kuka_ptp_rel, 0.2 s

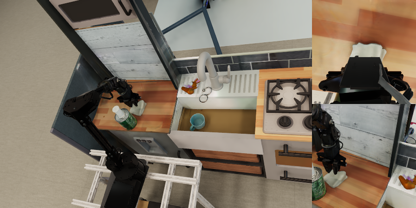R joints 23 14 26 0 48 6, 277 114 39, 2 0 -100, 27 -96 1, 18. Camera -152 -516 860, 41 49 -77, 31 -87 -38

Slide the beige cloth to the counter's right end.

PTP_REL {A1 0.18, A2 0.18, A3 0.26, A4 0.00, A5 -0.42, A6 0.21}
GRIP(17.5)
